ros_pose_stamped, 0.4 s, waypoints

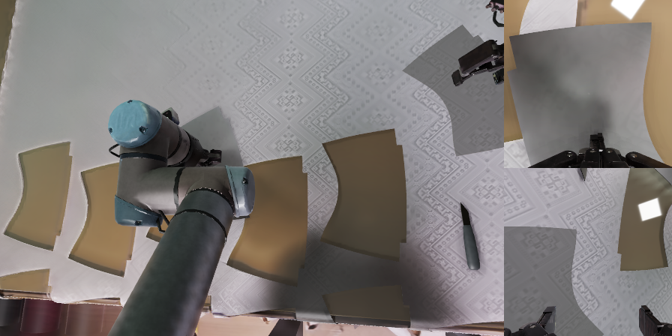R 660 -89 127, -7 40 -91, -15 90 41, 87. L 531 453 17, 1 -5 -100, 0 100 -5, 0. Camera 359 172 806, 20 21 -96, 4 -98 -21
right_pose: {position: {x: 0.6599, y: -0.0886, z: 0.1275}, orientation: {x: 0.082, y: -0.975, z: -0.208, w: 0.017}}
right_gripper: {position: 0.0869}
left_pose: {position: {x: 0.5308, y: 0.4532, z: 0.0173}, orientation: {x: -0.001, y: 1.000, z: -0.026, w: 0.004}}
left_gripper: {position: 0.0000}

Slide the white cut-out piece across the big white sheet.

right_pose: {position: {x: 0.6599, y: -0.0886, z: 0.1274}, orientation: {x: 0.081, y: -0.975, z: -0.208, w: 0.017}}
right_gripper: {position: 0.0873}
left_pose: {position: {x: 0.5269, y: 0.4701, z: 0.0153}, orientation: {x: -0.002, y: 1.000, z: -0.023, w: 0.000}}
